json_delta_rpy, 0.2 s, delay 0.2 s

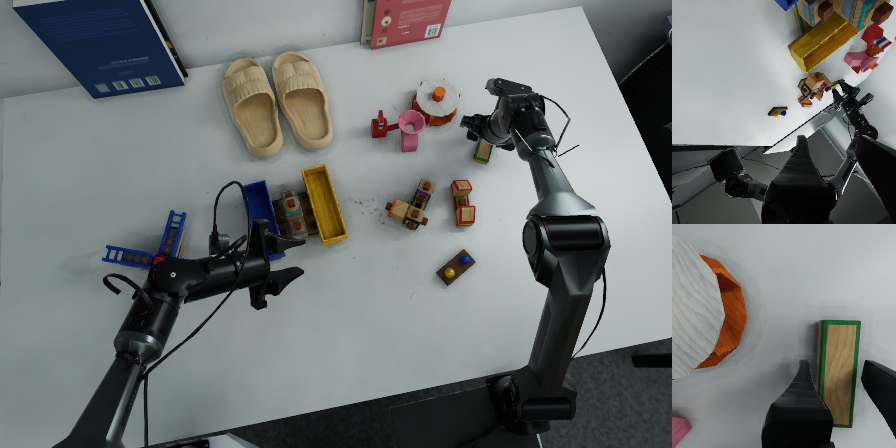R 519 -406 22, 23 -13 -96, -49 -87 0, 49. L 301 42 180, 18 -78 -60, 80 -24 55, 47. Camera 118 13 930, 29 -6 -96, -19 -98 0

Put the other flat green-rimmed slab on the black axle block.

{"right": {"rotation": {"roll": 0.1, "pitch": -0.1, "yaw": -0.2}, "grip": 0.17}}
